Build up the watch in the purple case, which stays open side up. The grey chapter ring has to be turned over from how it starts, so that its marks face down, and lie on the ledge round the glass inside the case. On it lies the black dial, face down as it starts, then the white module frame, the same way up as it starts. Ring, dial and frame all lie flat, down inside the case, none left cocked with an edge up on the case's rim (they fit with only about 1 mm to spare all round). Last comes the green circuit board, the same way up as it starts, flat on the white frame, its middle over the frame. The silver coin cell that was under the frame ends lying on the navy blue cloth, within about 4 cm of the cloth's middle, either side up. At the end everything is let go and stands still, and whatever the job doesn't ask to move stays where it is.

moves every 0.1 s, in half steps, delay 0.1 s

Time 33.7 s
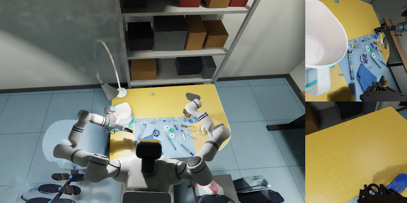C558 R571791405511593534595500468036e591721335 L469768358576564497559428463004e388732314

R462496478e488520500
R460496476
R450494467502502500500
R439496461
R458496478
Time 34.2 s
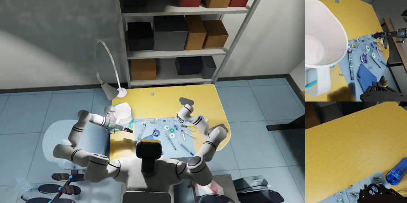C558 R559791395512594533594500466036e587725335 L469768358576564497559428463004e388732314

R458496478502500500500
R448494468
R435494462
R458494478
R456494477502500502500
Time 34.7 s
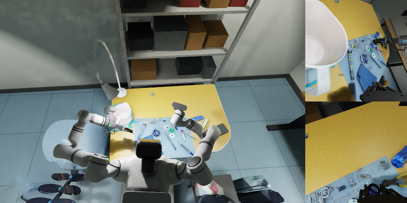C558 R547791386513594533594499465036e581728338 L469768358576564497559428463004e388732314

R446494468
R435496462
R456496477
R456496475502500500500
R446494466e457490521
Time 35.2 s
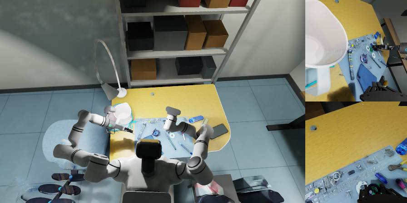C558 R536791377513593533593499463036e572731340 L469768358576564497559428463004e388732314

R435494462e453484524
R454494477
R460496480
R464496479502500502500e472480515
R465496481e476472518
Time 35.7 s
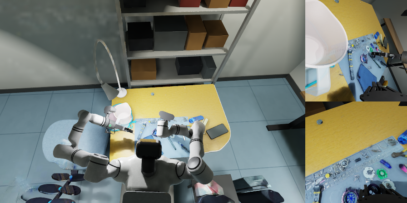C558 R525790369514593533593499462036e563730344 L469768358576564497559428463004e388732314

R472494490
R476496492
R480498491
R483496493e490466516
R485496494e493458517
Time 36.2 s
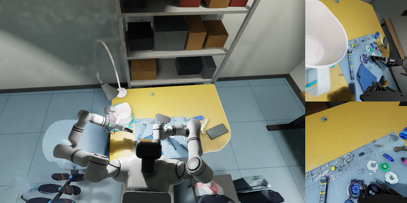C558 R520790365514593533593500462036e558727346 L469767358576564497559428463004e388732314

R486494500
R486496498
R485498496
R489498498e493476509
R494498501e497476509
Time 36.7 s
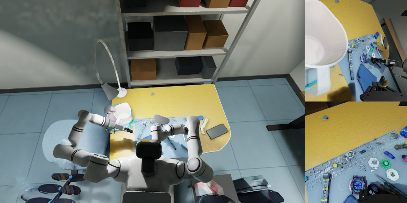C558 R518790363514593533593500462036e556722348 L469767358576564497559428463004e388732314

R495494507
R494496503
R494498503
R494498503
R494498503
R494498503
R494498503
R496498503
hold
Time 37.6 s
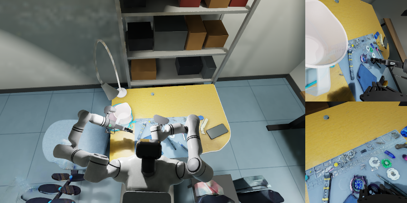C558 R517790363513593534593500463036e555720349 L469767358576564497559428463004e388732314

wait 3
R484504517
R472508529
R470506525
R475506518
R478506516
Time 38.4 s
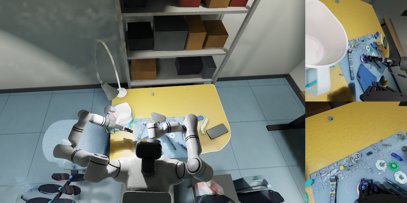C558 R513791368514593534593500463036e553719349 L469767358576564497559428463004e388732314

R487504508e490488504
R492506503e494492503
R497510505
R495512505
R494514501
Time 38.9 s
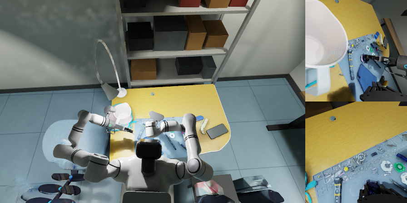C558 R510792371513593534593500463036e550718349 L469767358576564497559428463004e388732314

R496508501
R500510498
R500512498
R499512496
R500506498
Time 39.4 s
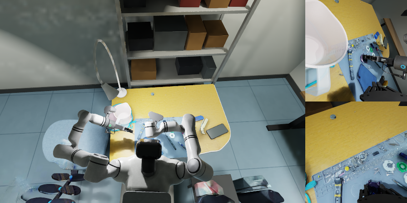C558 R509795371513593534593500463036e550719349 L469767358576564497559428463004e388732314

R502502498
hold
hold
R502502498
R502502498
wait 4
R502500498500502500514
R502500498500502500511
R500500500500500500507
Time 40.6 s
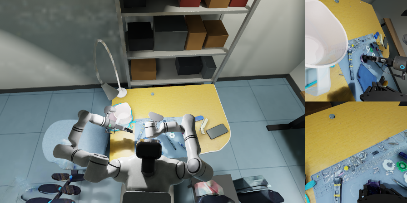C558 R510795371513593534593500462043e550719349 L469767358576564497559428463004e388732314

hold
hold
hold
R498490500
R498480498
R516482501490486502500
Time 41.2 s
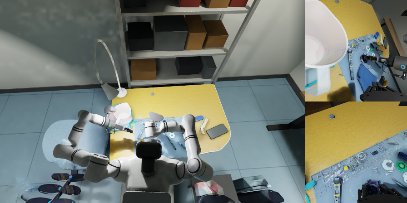C558 R510794371514593534593500462046e551719349 L469767358576564497559428463004e388732314

R535492505482474501500
R550496510482476501500
R546496507480474503500
R548496507480474503500
R548496507480476503500
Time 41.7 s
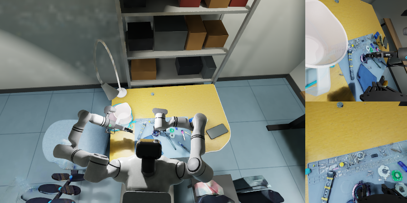C558 R518792371506598521599497487046e564715349 L469767358576564497559428463004e388732314

R541496506482478503500
R533496505484482502500
R527496502488486502500
R514498502494494503500e513506494
R511498502494494503500e509506494
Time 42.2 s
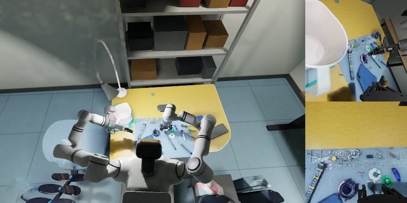C558 R527792372502600508600498506046e574712347 L469767358576564497559428463004e388732314

R514500500492490501500
R514498500494492501500
R512498502494494501500
R512498502494492501500
R512496502494492501500
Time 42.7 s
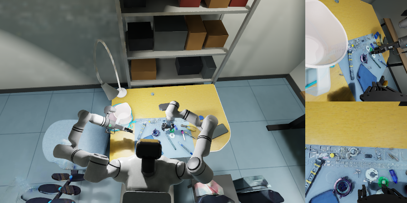C558 R531792373500600503599499515046e576713346 L469767358576564497559428463004e388732314

R508498501494496501500
R504498499
hold
hold
hold
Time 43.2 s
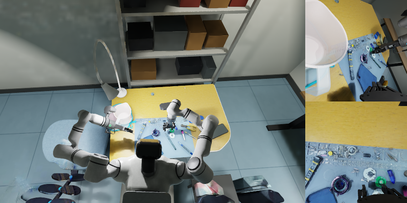C558 R532792373500600500598500517046e576712346 L469767358576564497559428463004e388732314

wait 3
R494506523
R490512540
R488516538
R490514528
R494516513
R496520503
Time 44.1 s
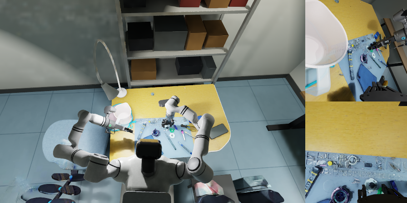C558 R530794380500600500598500517046e571713348 L469767358576564497559428463004e388732314

R500522498
R502520500
R502516500
R502516500
R502514498
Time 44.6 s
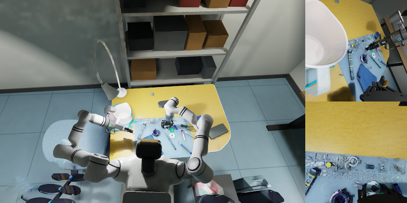C558 R530798381500600500598500517046e571715348 L469767358576564497559428463004e388732314

R502512498
R500512500
R500508500
R502504498
hold
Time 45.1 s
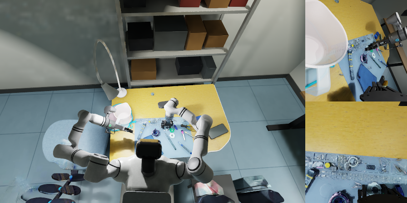C558 R530800381500600500598500518046e570716347 L469767358576564497559428463004e388732314

hold
hold
hold
R502502502502500500482
R500500502502500500482
R502500500500500500489
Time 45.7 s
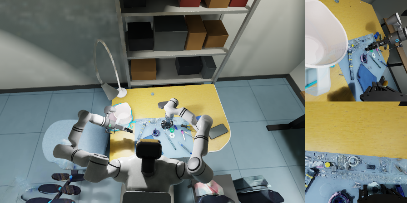C558 R530800381500600500598500518039e571716347 L469767358576564497559428463004e388732314

R502500500500500500492
R500500500500500500492
R500500500500500500492
hold
R500472500
R500442500
R473452486500514500490
R452480465500530500490
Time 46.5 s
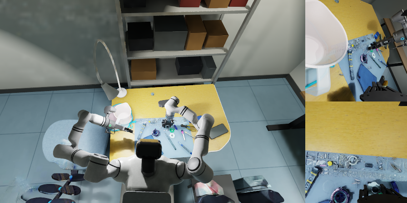C558 R530794380500600500599500514038e571713348 L469767358576564497559428463004e388732314

R459496468500518500490
R461494472500518500490
R450492463500530500490
R457494470500518502490
R463496473500514502490
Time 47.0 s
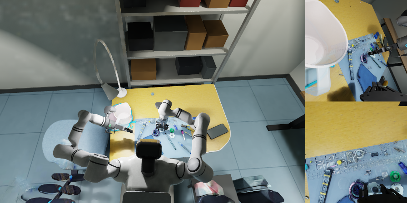C558 R519791371500600500599500490038e566713349 L469767358576564497559428463004e388732314

R463494471500522500490
R459494470500520500490
R475496484500510500490e478512499
R480498487500506500490e482514499
R479498483498512500490
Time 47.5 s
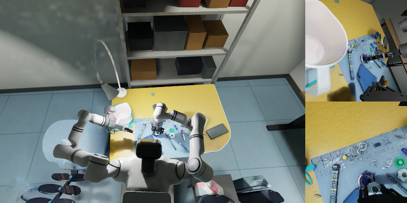C558 R511790366500600501597500474038e560715350 L469767358576564497559428463004e388732314

R477498483498510500490
R482498487500506500490
R486498488500506500490
R488498490500506500490
R487496492500506502490
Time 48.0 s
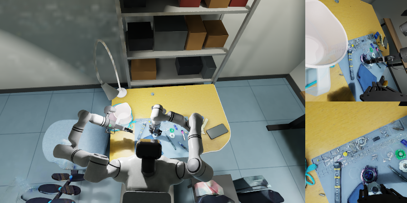C558 R508790362501600500594499466038e557716350 L469767358576564497559428463004e388732314

R487496492500504502490
R489498492500504500490
R491498495
R494498499
hold
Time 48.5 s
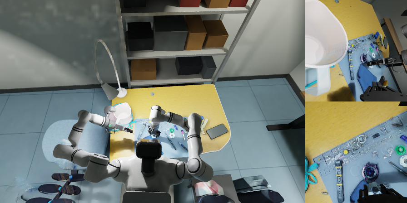C558 R505790361500600500593500462037e555716350 L469767358576564497559428463004e388732314

hold
hold
R505506517
R513512530
R515514532
R512512526
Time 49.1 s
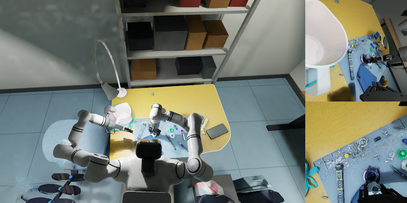C558 R506791365500600500593500463037e556716350 L469767358576564497559428463004e388732314

R509508521
R508506513
R505508507
R505512507
R505514507
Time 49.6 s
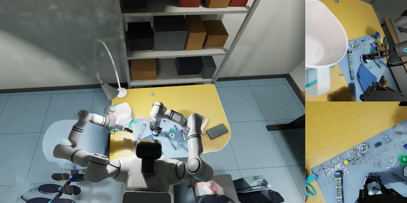C558 R508793369500600500593500462037e556716350 L469767358576564497559428463004e388732314

R503514506
R502508502
R500508500
R500510500
R502508500
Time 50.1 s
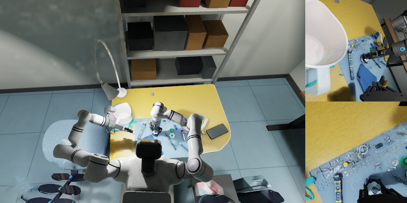C558 R509795370500600500593500462037e556717349 L469767358576564497559428463004e388732314

R502504500
hold
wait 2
R502502498
hold
hold
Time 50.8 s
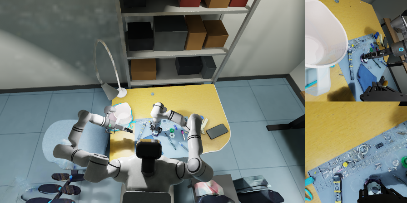C558 R509796370500600500593500463037e557718349 L469767358576564497559428463004e388732314

hold
hold
R500500500500500500514
R500500500500500500508
hold
hold
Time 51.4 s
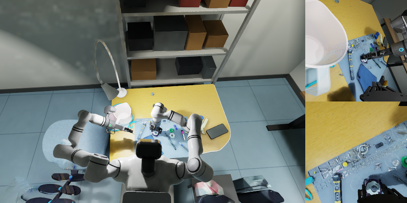C558 R509796369500600500593500462046e557718349 L469767358576564497559428463004e388732314

hold
hold
R500486500
R500474500
R517478505500486500500
R535490507500472500500
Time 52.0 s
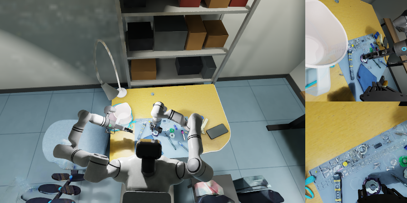C558 R509793369500600500594500465045e558717349 L469767358576564497559428463004e388732314

R547496505500470500500
R547498505500468500500
R547498505500468500500
R545496505500468500500
R545498505500468500500
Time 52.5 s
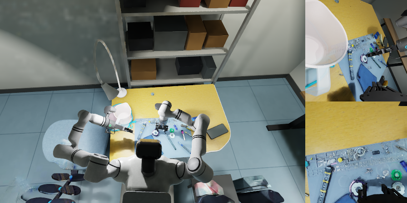C558 R520792371500600500600500495045e567715348 L469767358576564497559428463004e388732314

R546498507500470500500
R548498507500470500500
R547496505500468500500
R529498502500482500500
R523498503500486500500e517506491
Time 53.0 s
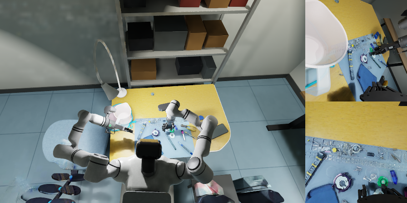C558 R532792372500600500597500524045e576714346 L469767358576564497559428463004e388732314

R525498504500480500500e519506491
R529498504500482500500
R517498503500490500500
R511498502500492502500
R512498502500488502500
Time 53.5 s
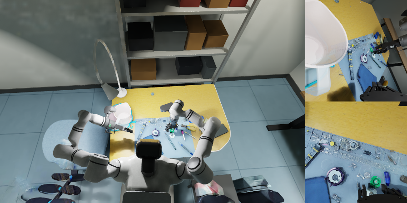C558 R537792372500600500593500538045e580714344 L469767358576564497559428463004e388732314

R514498502500490500500
R512498502500492500500
R511498502500490500500
R512498502500490500500
R508498501500494502500
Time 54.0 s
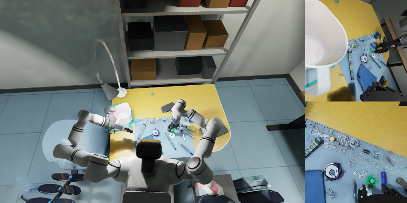C558 R540791373501600500588499547045e582714343 L469767358576564497559428463004e388732314

R504498501
hold
hold
hold
R497514505
R495526509
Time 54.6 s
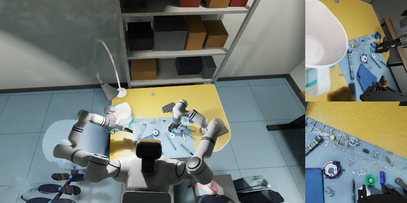C558 R541792373500600500588500548045e583714342 L469767358576564497559428463004e388732314

R495528505
R495522505
R496514503
R498512500
R500514498
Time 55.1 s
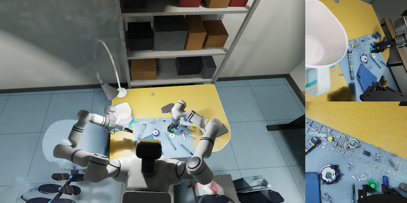C558 R540796375499600500588500548045e582716342 L469767358576564497559428463004e388732314

R502516498
R500514500
R500512500
R500512498
R502508498
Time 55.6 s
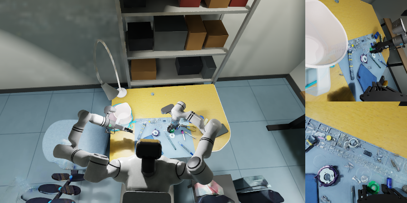C558 R540799375499600500588500548045e581718342 L469767358576564497559428463004e388732314

hold
hold
hold
R500502500500500498480
R500502500500500498480
R502502500500500500488
